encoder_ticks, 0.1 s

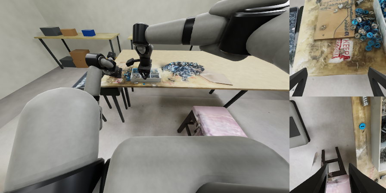R joints -94 6 -74 -76 31 71 -56, 527 49 133, 14 -3 -99, 97 -20 14, 30. L joints -17 23 10 -127 39 90 19, 595 279 116, 74 11 -66, -3 -98 -20, 89. Torso joints 560. Base. Camera 64 58 418, 70 -1 -71, -1 -100 0
973,2118,1204,1182,2398,2855,1407,30,1852,2314,2157,607,2496,3066,2269,89,560,0,0,2048

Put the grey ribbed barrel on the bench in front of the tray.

973,2118,1204,1182,2398,2855,1407,29,1852,2314,2157,607,2496,3066,2269,89,560,10,1,2048
